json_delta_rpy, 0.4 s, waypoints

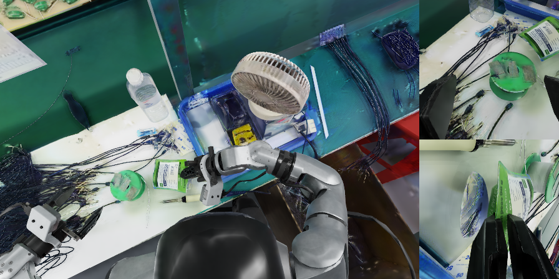R 185 75 55, -7 72 -69, -5 68 73, 6. L 136 298 130, 71 -53 -46, -59 -80 1, 79. Camera 109 14 720, 24 -2 -97, -8 -100 0

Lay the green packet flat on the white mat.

{"right": {"position": {"x": -1.5, "y": -1.0, "z": -19.7}, "rotation": {"roll": -0.1, "pitch": 0.5, "yaw": 0.2}, "grip": 0.32}, "left": {"position": {"x": -21.7, "y": -17.8, "z": -81.9}, "rotation": {"roll": -0.8, "pitch": -2.0, "yaw": -3.4}, "grip": 1.00}}
